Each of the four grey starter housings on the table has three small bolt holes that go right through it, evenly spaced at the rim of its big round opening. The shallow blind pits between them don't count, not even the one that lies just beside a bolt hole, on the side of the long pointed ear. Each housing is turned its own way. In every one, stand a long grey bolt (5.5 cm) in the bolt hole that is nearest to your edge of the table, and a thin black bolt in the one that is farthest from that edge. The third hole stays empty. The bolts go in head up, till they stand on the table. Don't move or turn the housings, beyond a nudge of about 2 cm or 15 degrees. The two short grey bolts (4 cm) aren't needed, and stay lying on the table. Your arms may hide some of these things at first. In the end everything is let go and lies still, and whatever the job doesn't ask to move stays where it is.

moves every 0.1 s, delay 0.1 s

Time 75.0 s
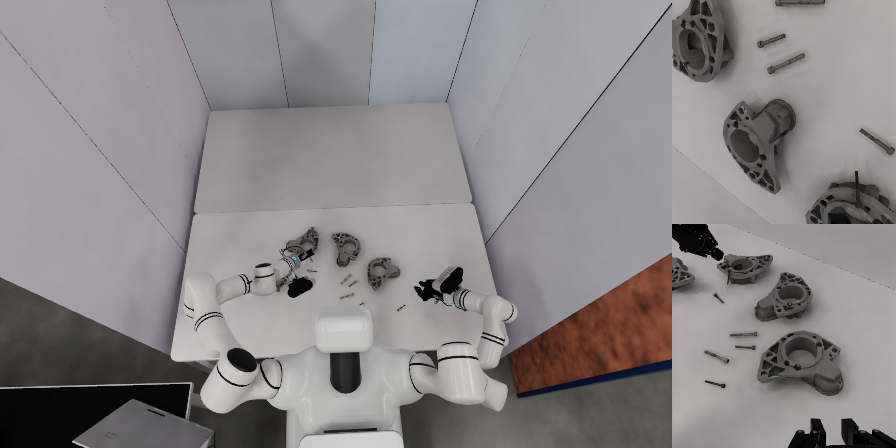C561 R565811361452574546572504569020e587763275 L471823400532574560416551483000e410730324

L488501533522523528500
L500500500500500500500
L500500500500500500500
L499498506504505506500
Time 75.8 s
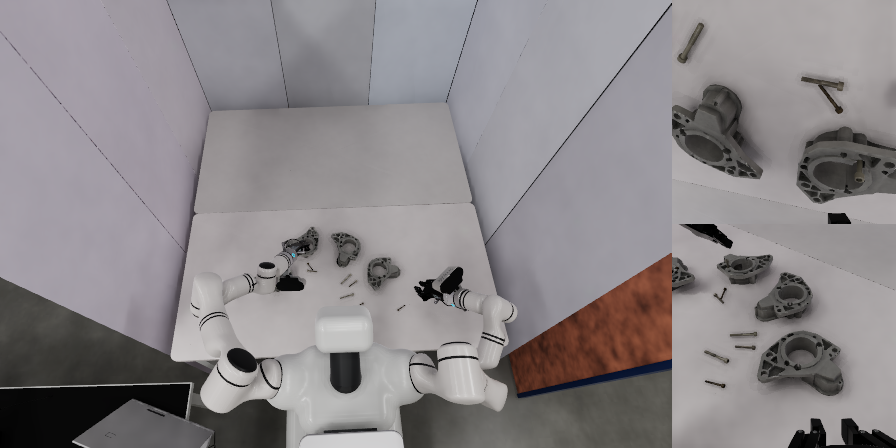C561 R565811361452574546572504569020e587763275 L465823409526569568404527509000e412732325

L503500499
L502500499
hold
hold
hold
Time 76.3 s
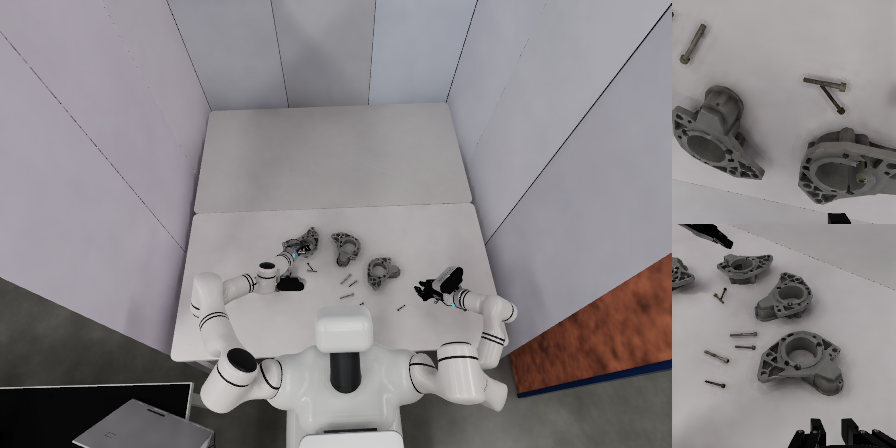C561 R565811361452574546572504569020e587763275 L466823409526569568404527510000e412732325

L501498500500500500520
L500497500500500500520
L497485497500500500516
L493473494
L490470489e477485492
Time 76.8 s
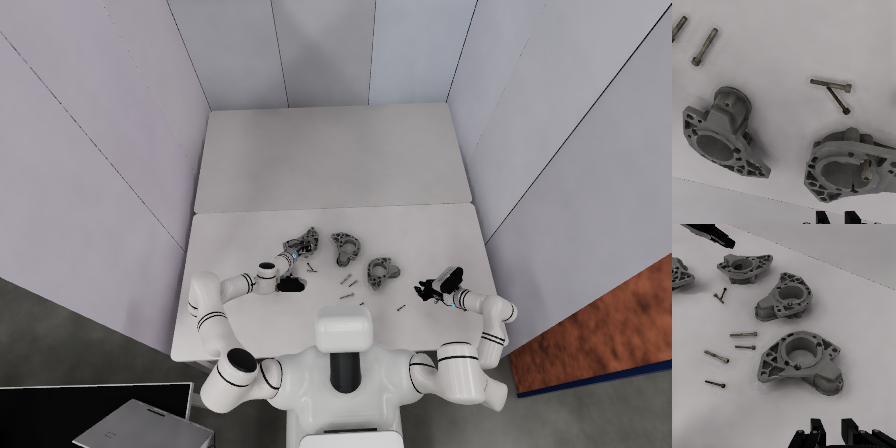C561 R565811361452574546572504569020e587763275 L467818406528569567405529510019e409730324

L486473485e475490486
L483480478
L482480477
L485481481
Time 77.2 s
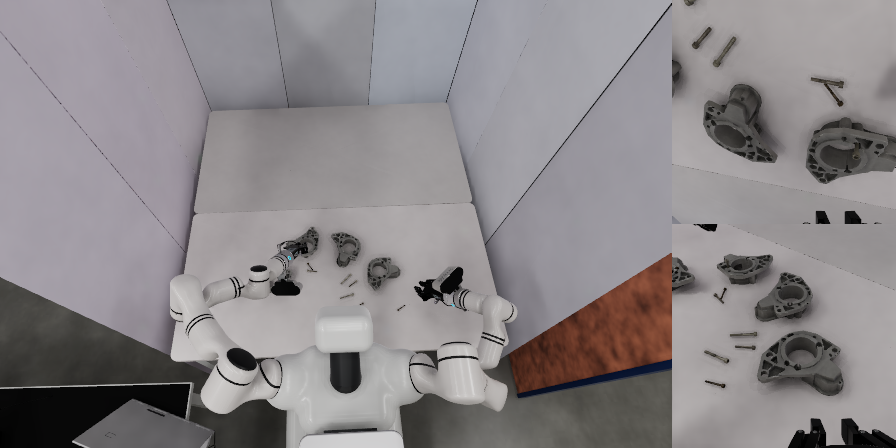C561 R565811361452574546572504569020e587763275 L464808398528569567405528511019e401725319

L486483485
L490489491
L492493496e493502492
L495497500e496505494
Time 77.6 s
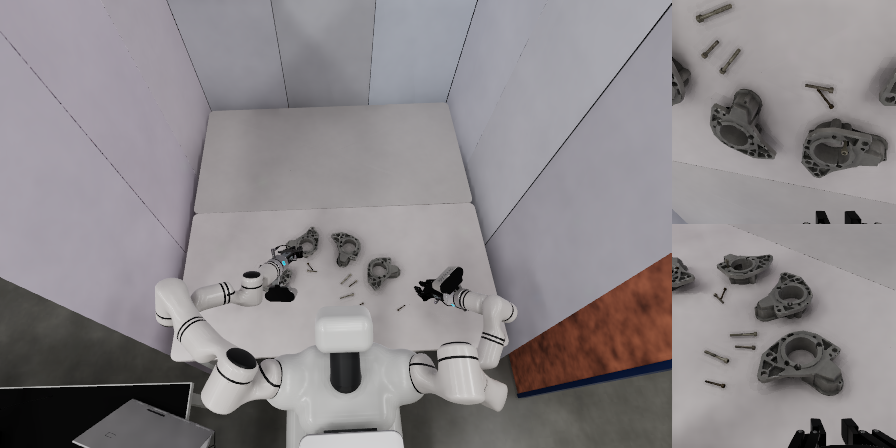C561 R565811361452574546572504569020e587763275 L461802394527568568404527511019e396721316

L496502499
L499502499
hold
hold
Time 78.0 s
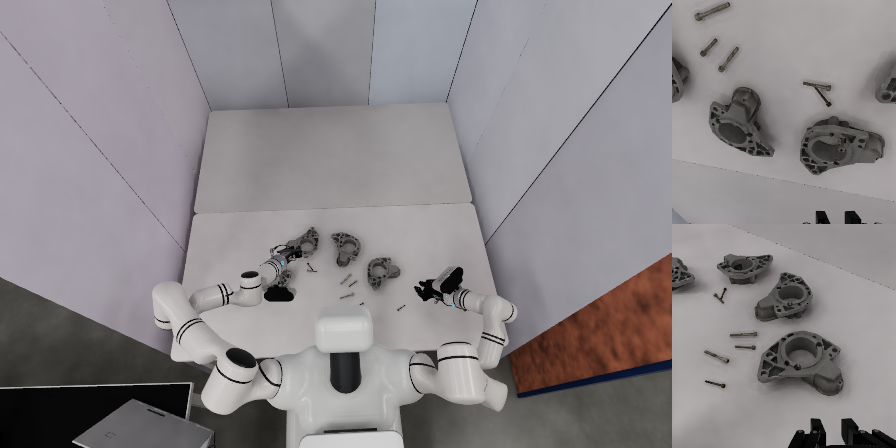C561 R565811361452574546572504569020e587763275 L460803394527569568404528510019e395722314

hold
L495499496
L492497492
L483497483497501498500
L477497476495502497500
L471498474495501497500
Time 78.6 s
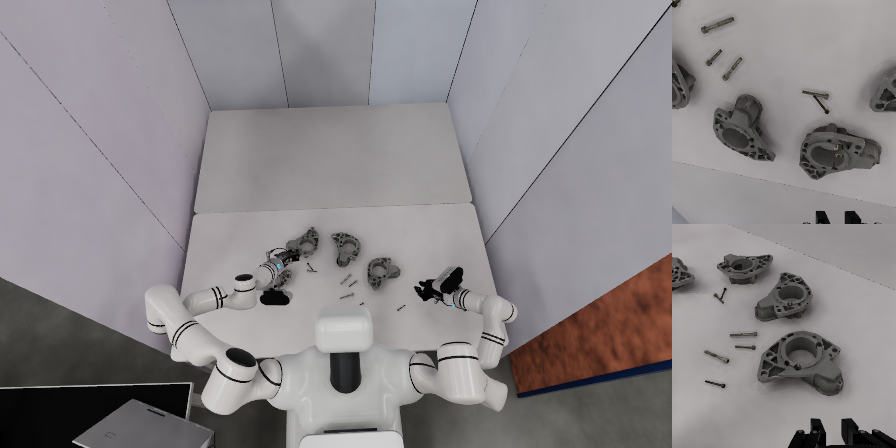C561 R565811361452574546572504569020e587763275 L458802388530570565405530511019e392719311

L472500473495502497500e480480473
L472503472494502496500
L471503472494501495500
L478502481496501498500
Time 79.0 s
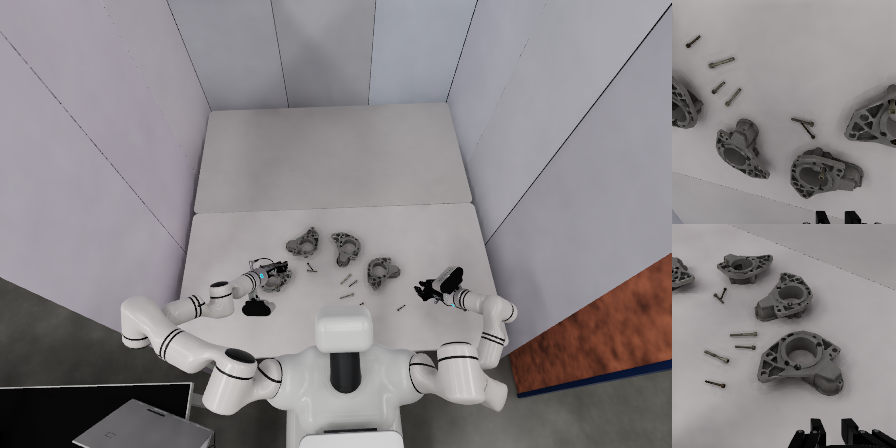C561 R565811361452574546572504569020e587763275 L449802377537572559408537512019e385711301

L478503481496501498500
L479504477496502496500
L473507475495501497500
L479505481496501498500
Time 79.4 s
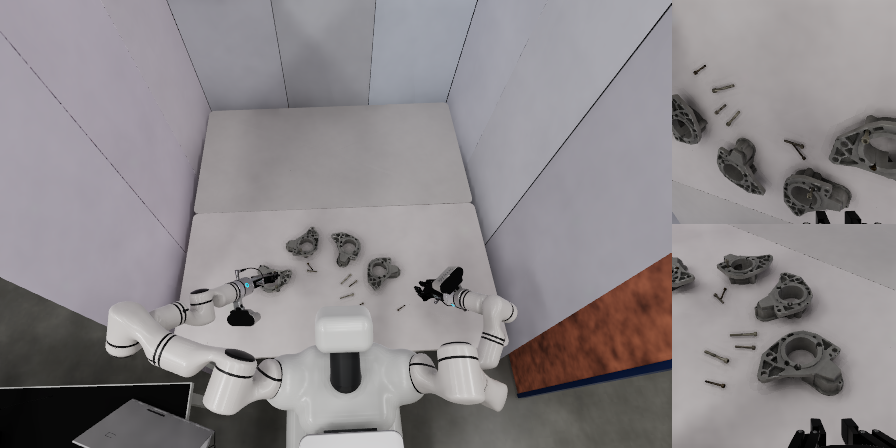C561 R565811361452574546572504569020e587763275 L440805366543574552411543512019e382704295

L485505487
L489507489499501499500
L490510489498501499500
L492508491
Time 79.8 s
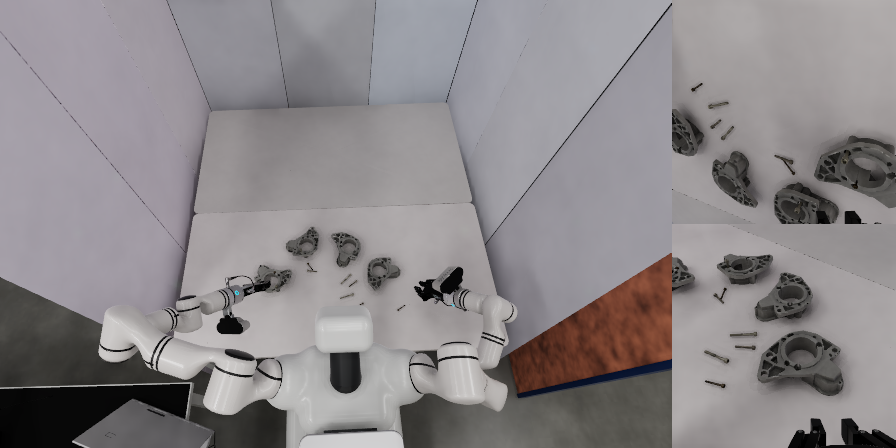C561 R565811361452574546572504569020e587763275 L435807361545575550411545512019e382702293

L495505493499500499500
L496505494
L496504495499500499500
L497503495
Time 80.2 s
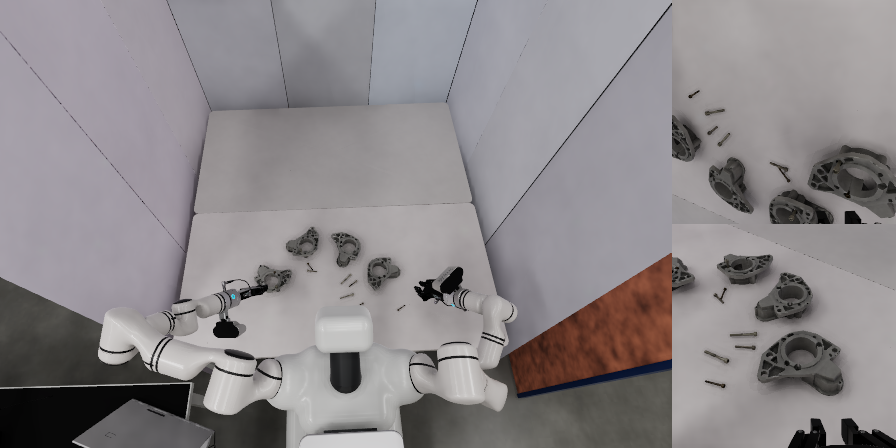C561 R565811361452574546572504569020e587763275 L433809359545574549412546511019e381703292

L498504497
L499506498
L500506499
L501503499
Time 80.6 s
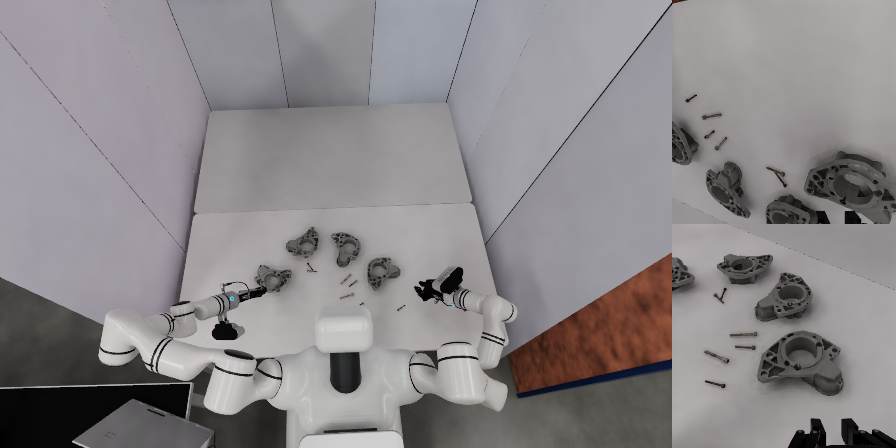C561 R565811361452574546572504569020e587763275 L433811358545575549412546511019e381704292

hold
hold
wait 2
L504498504
L508497508499499501500
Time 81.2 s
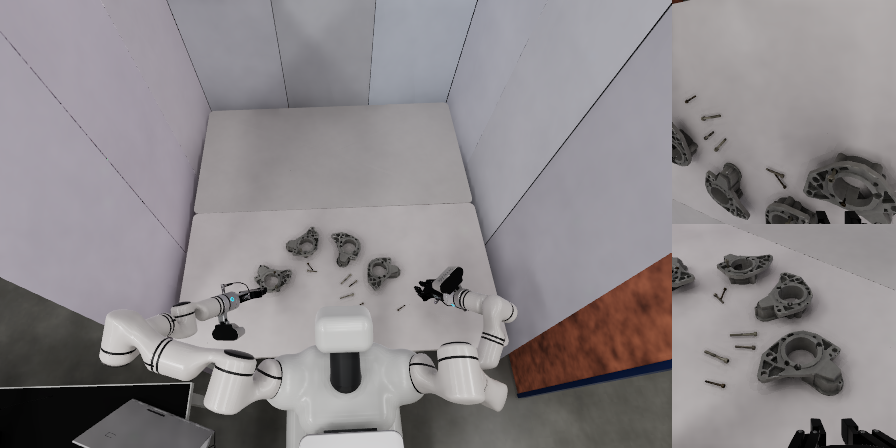C561 R565811361452574546572504569020e587763275 L433811358545575549412546511019e382704294

L521497522494492504500
L532498534490485507500
L545497543491483509500
L547502543491482510500
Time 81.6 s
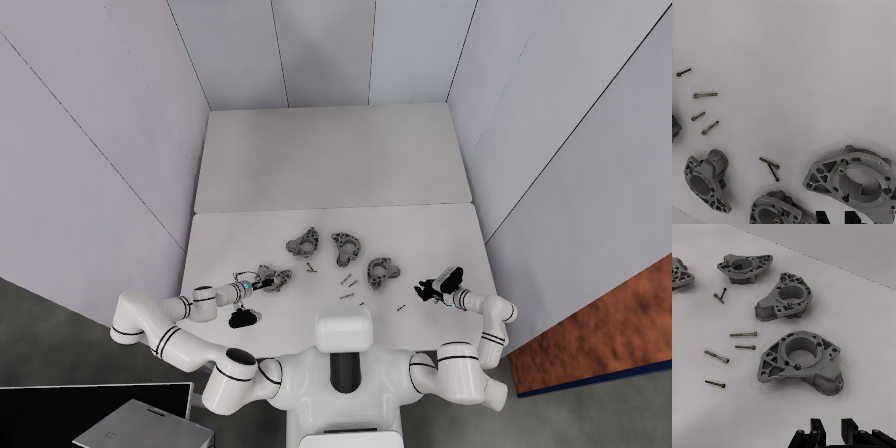C561 R565811361452574546572504569020e587763275 L441812370528584547409538486019e391704309

L549508541492481510500
L549511542493480511500
L549520538494481510500
L548526535496482509500e587544528
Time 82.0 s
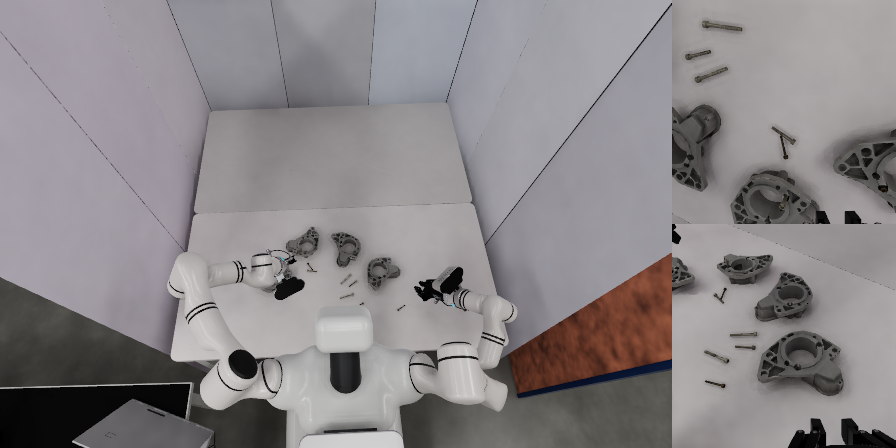C561 R565811361452574546572504569020e587763275 L456816389502591542413522455019e415712331

L537535523497488507500e570549510
L527543509497493504500
L512533502498496502500
L509517499
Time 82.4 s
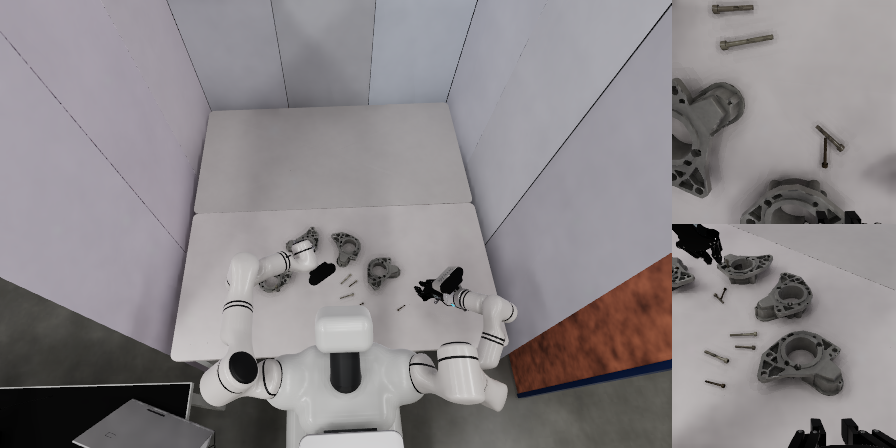C561 R565811361452574546572504569020e587763275 L465828397490592539418515444019e436725336

L503506499
L500502500
hold
hold
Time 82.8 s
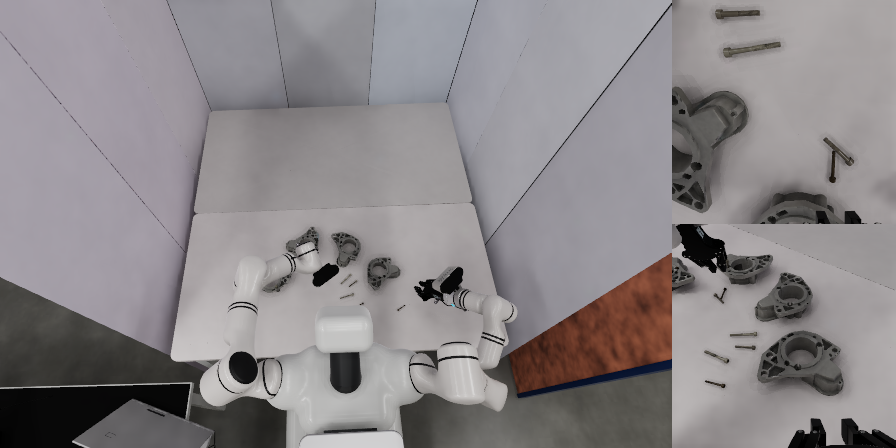C561 R565811361452574546572504569020e587763275 L467831396490592539419515444019e440728335

L500504499500500500494
L500508498500499500494
L500515498500497500500
L500519498500496501500
L501515497
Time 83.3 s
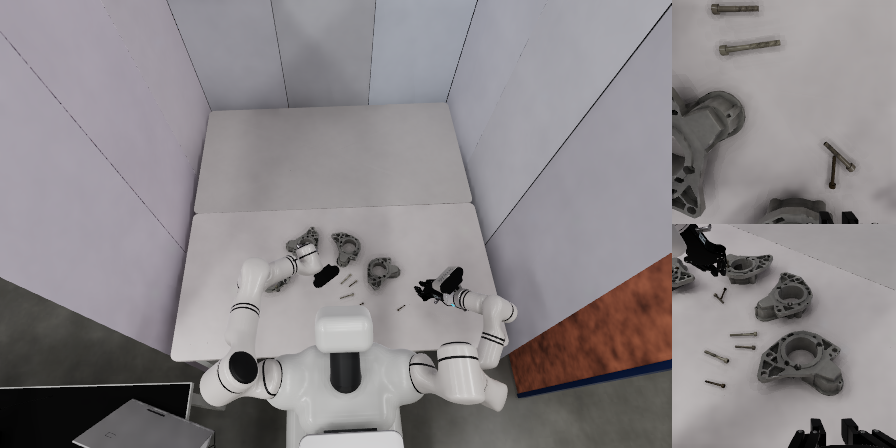C561 R565811361452574546572504569020e587763275 L466836396488591539421515441014e442731334

L502512498e506513494
L499511501e504512494
L497510499
L500508499
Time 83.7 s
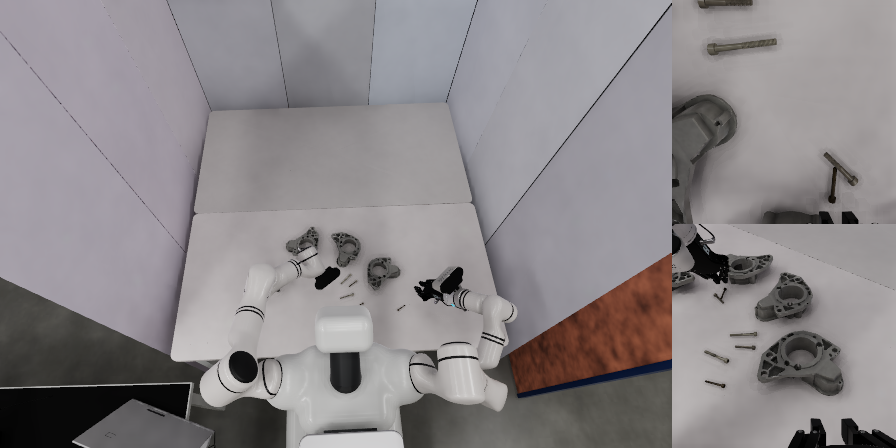C561 R565811361452574546572504569020e587763275 L466840396488591539421514441014e446735332

L501507501
L501506500
L501505499
L501505500
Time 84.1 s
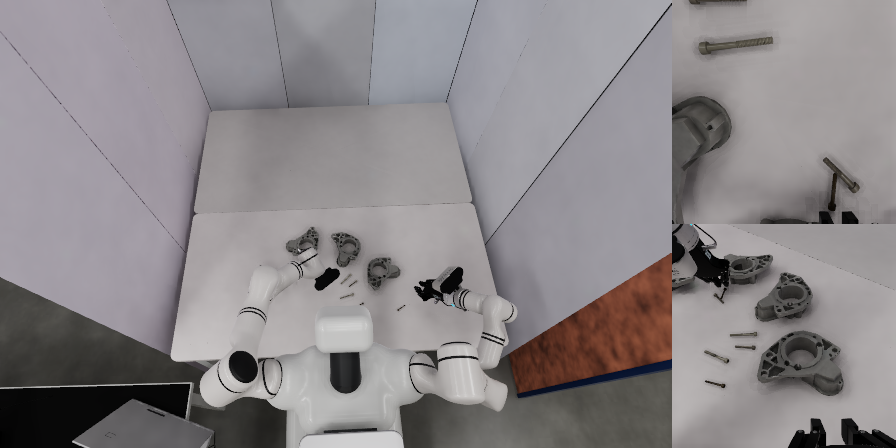C561 R565811361452574546572504569020e587763275 L466842397488591539421514441014e448737331

L500505500
L501504500
L501503500
hold
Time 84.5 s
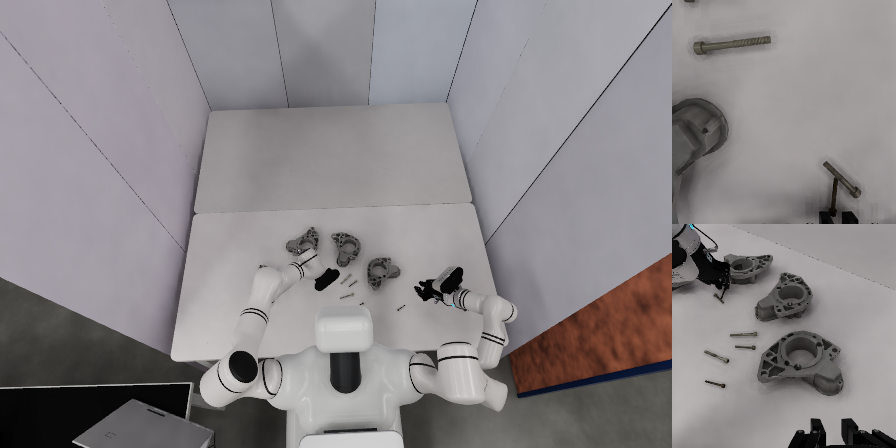C561 R565811361452574546572504569020e587763275 L466844397488591538421514441014e449738330

L501501500
L502502500
L501502500500500499486
L502501498500500499486
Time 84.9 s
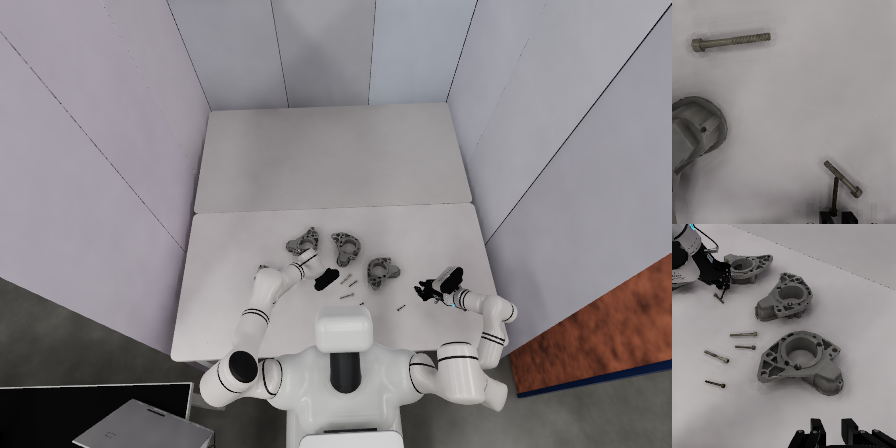C561 R565811361452574546572504569020e587763275 L466844397488591539421514441009e450738330

L501500499500500499494
L499500500500500500495
L498500500500499500495
hold
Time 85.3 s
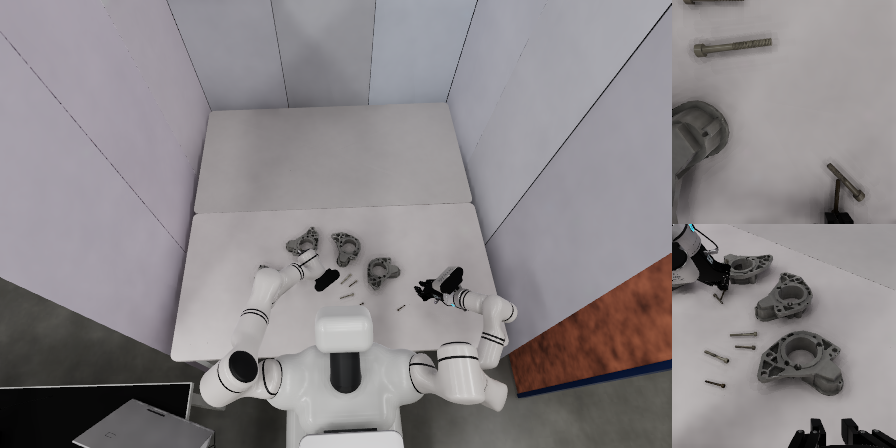C561 R565811361452574546572504569020e587763275 L466845397488591539421515441005e449738330

hold
hold
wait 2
L499498501
L499495501
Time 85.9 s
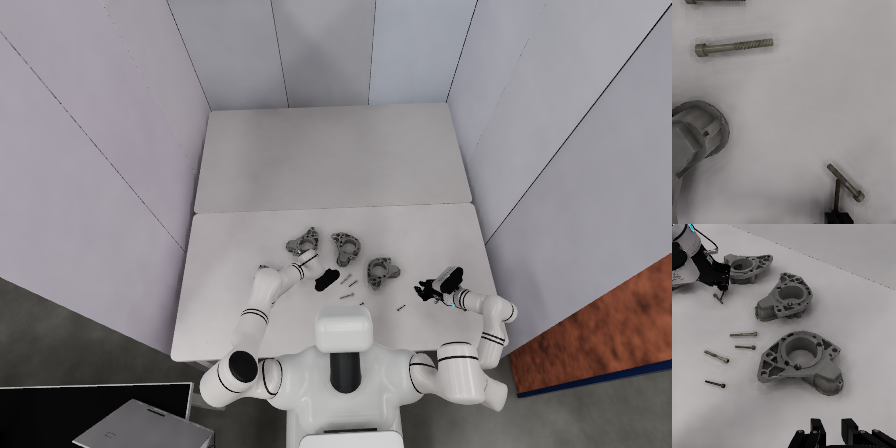C561 R565811361452574546572504569020e587763275 L466845397489592538421515441005e448737330

L498488496
L496483491500498500495
L491486482498489499495
L489490476497481499495
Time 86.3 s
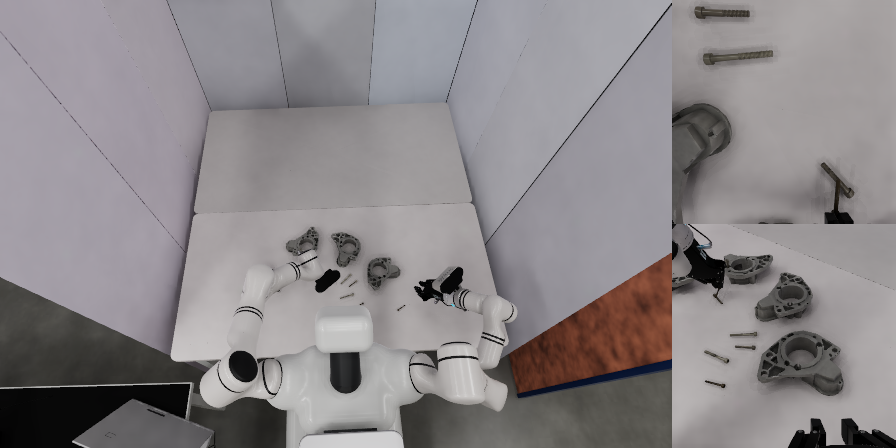C561 R565811361452574546572504569020e587763275 L466840393488592537424515437005e444735332

L492494472496477498495
L494495473497475498495
L494496474498474499495
L495498473498474500495
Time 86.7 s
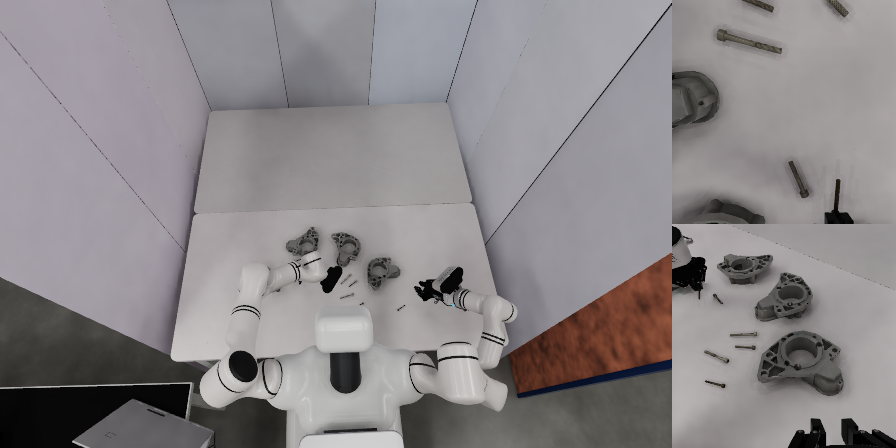C561 R565811361452574546572504569020e587763275 L461838380478594526456514411005e442734333

L497500471498474500495
L497501472498474501495
L496502472499475502495
L496502471500475503495
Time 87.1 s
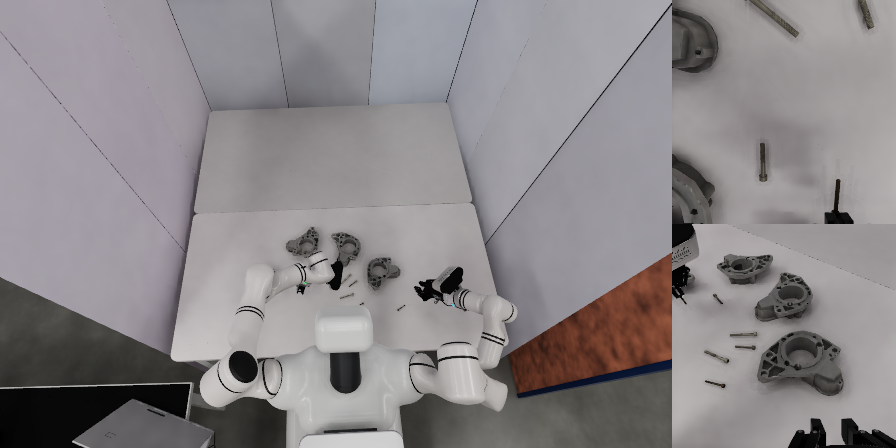C561 R565811361452574546572504569020e587763275 L459838369469594514494512401005e446735332

L496504469501475503495
L496505470501476504495
L496508472501483503495
L497509475501488502495
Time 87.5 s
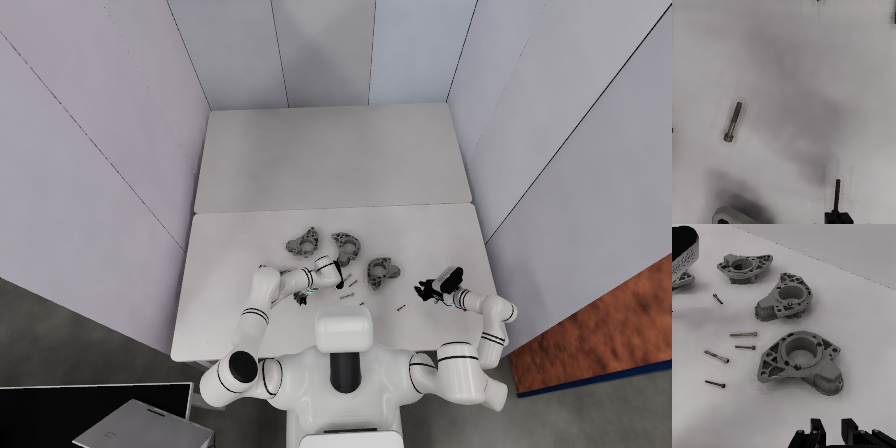C561 R565811361452574546572504569020e587763275 L457840358461592504526515405005e449738330

L498509482500495501495
L498509488
L500508493
L501507496
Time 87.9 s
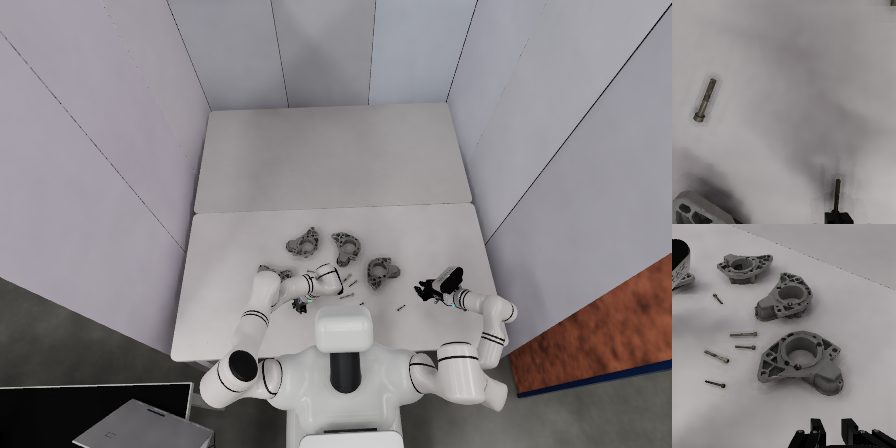C561 R565811361452574546572504569020e587763275 L456843352460592502531515406005e449741328

L502504499
L501502500e505497502
L501499500500500500515e503494503
L502495502500500500515
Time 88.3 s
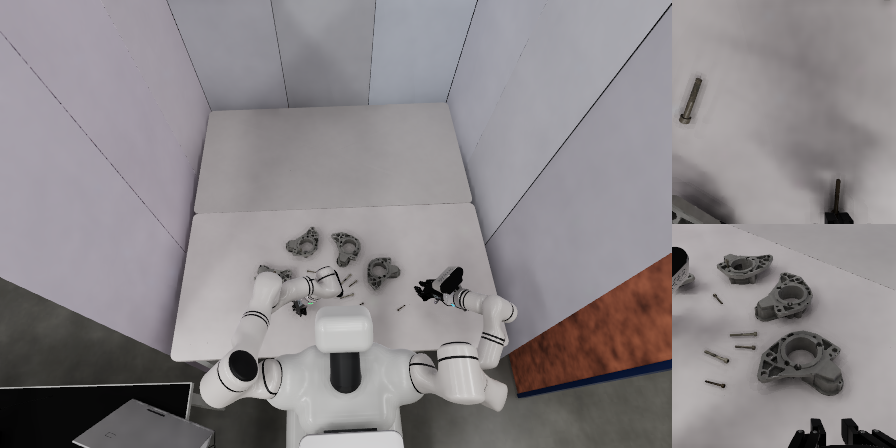C561 R565811361452574546572504569020e587763275 L456844351460592501531515406006e449741328

L501492503500500500513
L499490502
L494485500502501491500
L489482499503501481500
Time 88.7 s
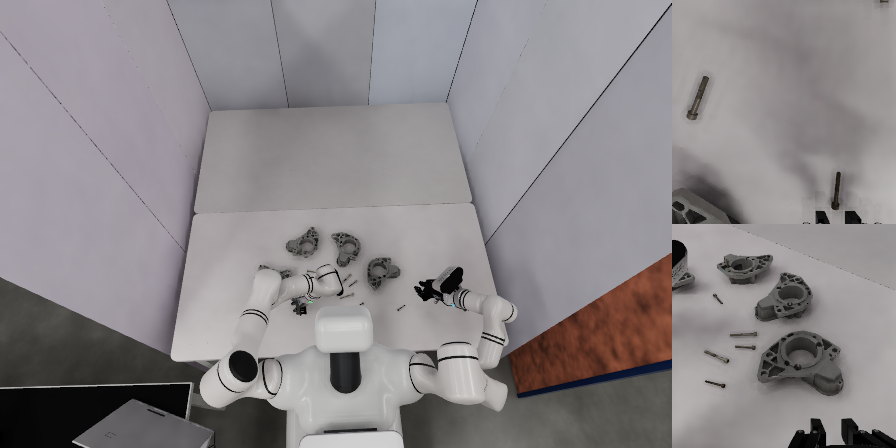C561 R565811361452574546572504569020e587763275 L458841350465594502530514406019e440737328

L479484500504501474500
L478488502506500470500
L478492499506500468500
L477493499505499468500
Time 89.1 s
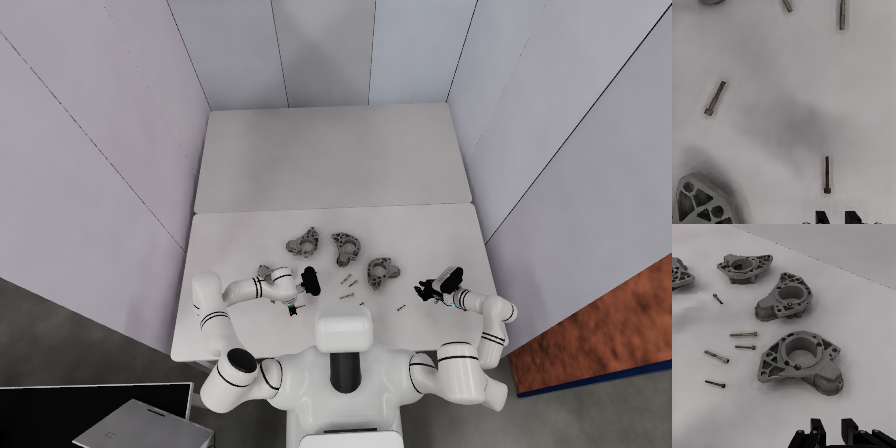C561 R565811361452574546572504569020e587763275 L454836350501600509530508405019e411732322

L478494496504498469500
L482497499503496481500
L484500498501495485500
L494496501503499485500
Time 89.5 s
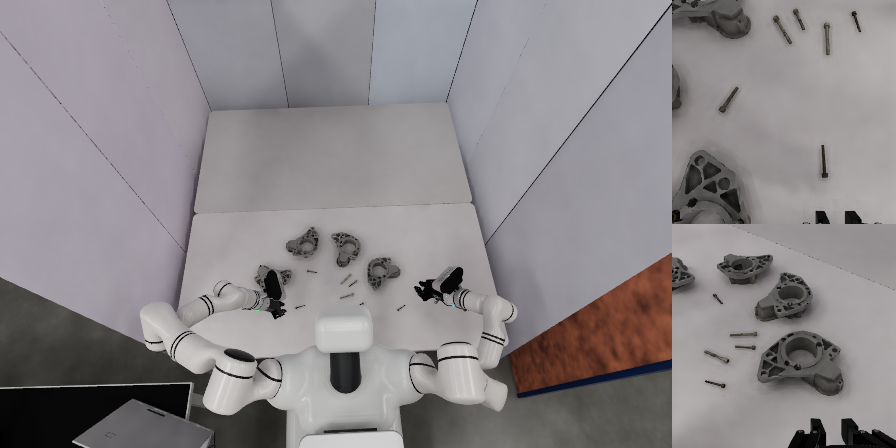C561 R565811361452574546572504569020e587763275 L448834348536592515529504404019e390728302

L485498500502496481500
L485497497503499477500
L489500492500496482500
L496502492498496490500
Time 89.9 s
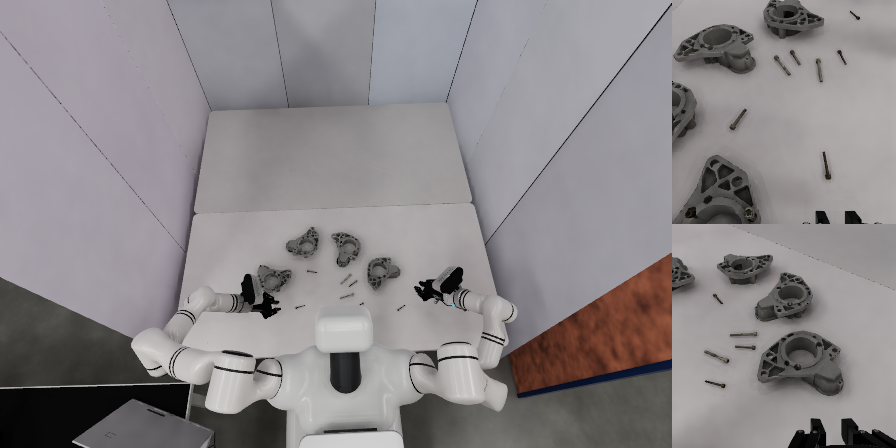C561 R565811361452574546572504569020e587763275 L442832348560578520531502405019e389736289

L502500498499500496500
hold
L503499502
L502499501
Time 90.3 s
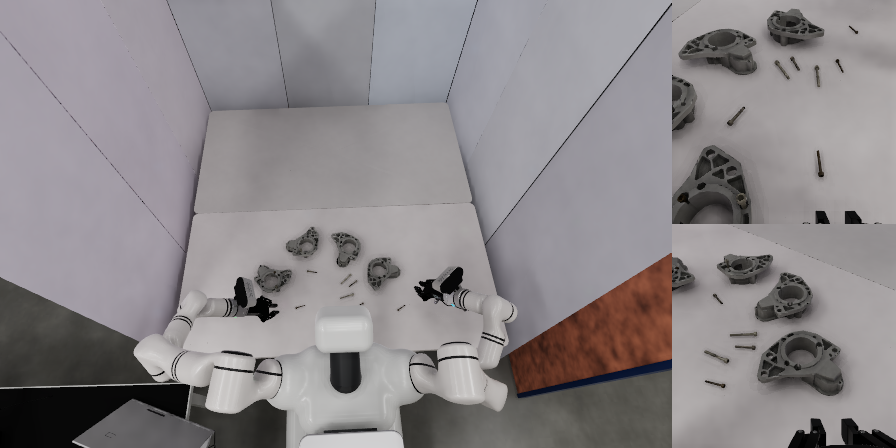C561 R565811361452574546572504569020e587763275 L442833347562576520531500405019e390739287

hold
hold
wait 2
L505501502
L511502504
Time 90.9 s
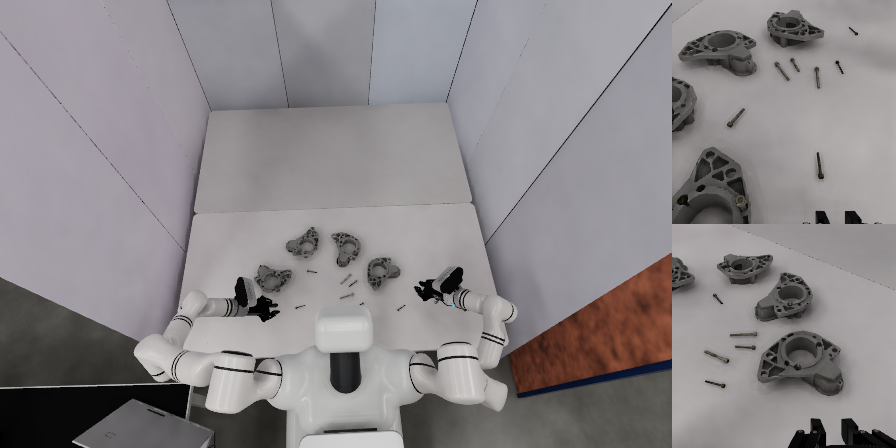C561 R565811361452574546572504569020e587763275 L443832347562576520531500405019e390739288

L524506505501500500500
L530508507
L523505504
L517507504
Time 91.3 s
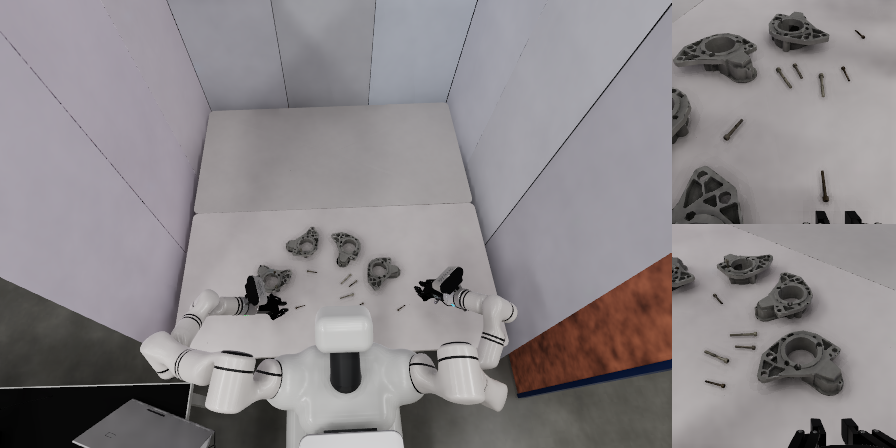C561 R565811361452574546572504569020e587763275 L451835350562575521532500405019e392741290

L515512503
L517511503
L512510503
L507510501
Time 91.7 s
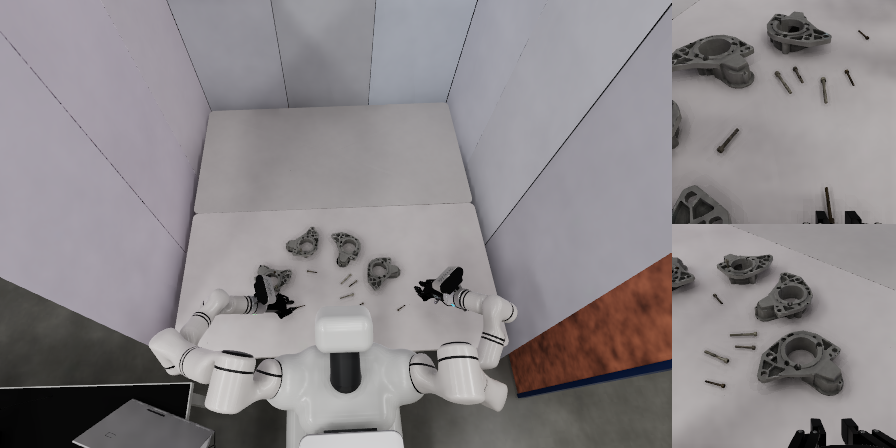C561 R565811361452574546572504569020e587763275 L457838352562575521531501405019e395744292

L505510500
L503506500
L502505500
L501506499
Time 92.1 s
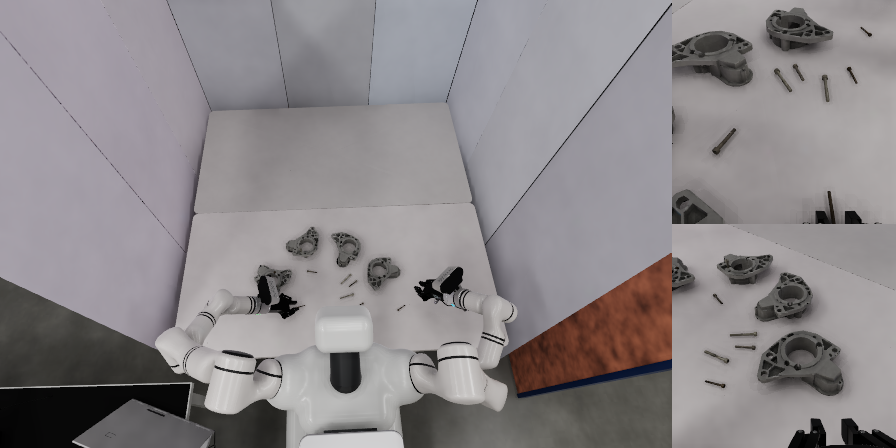C561 R565811361452574546572504569020e587763275 L459842352562576521531501405019e398747293

L502505499
L501504500
L501504500
L501503499500499500492
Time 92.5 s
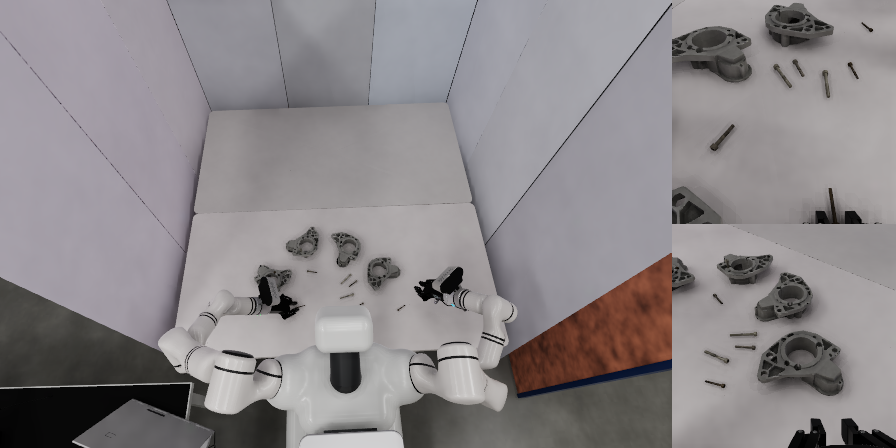C561 R565811361452574546572504569020e587763275 L459844352562576521531501405019e399748294

L501502499500499500492
L499502499500500500495
L499503499
L500502499499500500487
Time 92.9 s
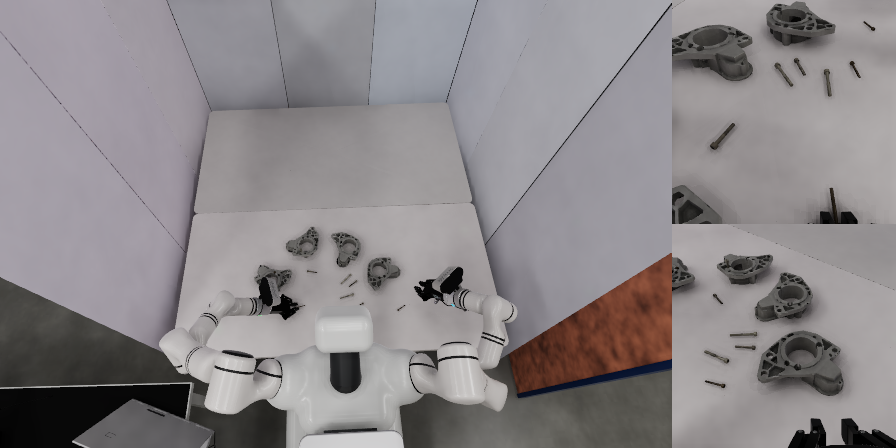C561 R565811361452574546572504569020e587763275 L459844352562575522532501405012e400748293

L500502499500500500487
L500501498500500500495
L499501498500500500495
L499501499500500500495
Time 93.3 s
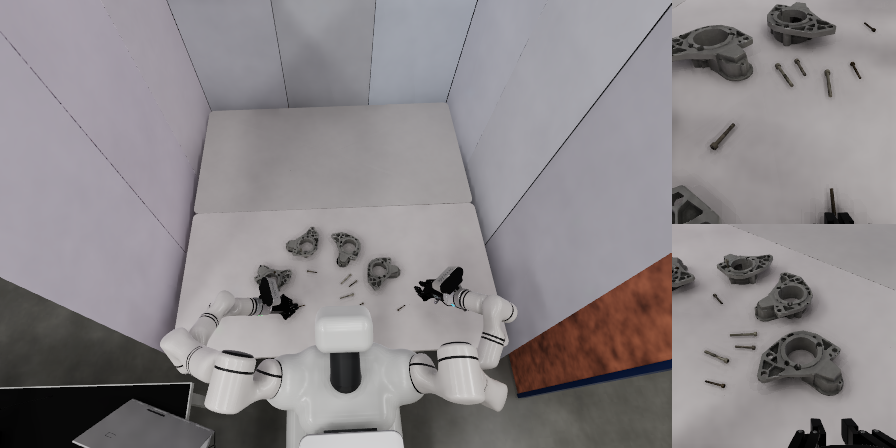C561 R565811361452574546572504569020e587763275 L459844352562575522532501405005e400749293

hold
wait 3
L499497499
L499495500
L499481505
